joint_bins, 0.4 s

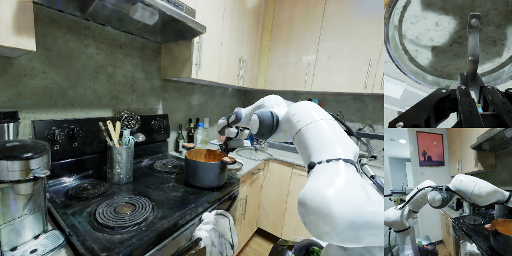R joints -47 55 -2 -60 8 140 -16, 600 -646 52, 34 -26 -91, 60 80 0, 14. Camera 82 464 426, 58 -80 -17, -80 -59 6

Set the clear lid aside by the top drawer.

127 134 129 126 129 137 127 0
